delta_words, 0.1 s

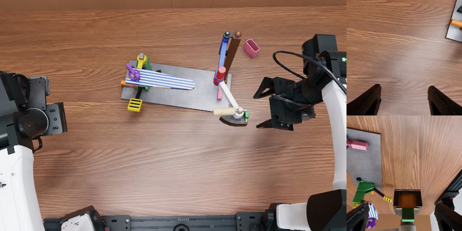R 218 684 248, -47 88 1, 3 3 -100, 74. L -296 682 233, -6 89 44, 99 0 13, 51. Camera 912, 0 95 33, 100 0 0

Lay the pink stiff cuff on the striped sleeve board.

R right 20 up 38 away 12 tipaway 15 ccw 6 tipright 6 open 1 L left 1 up 1 away 2 tipaway 0 open 1
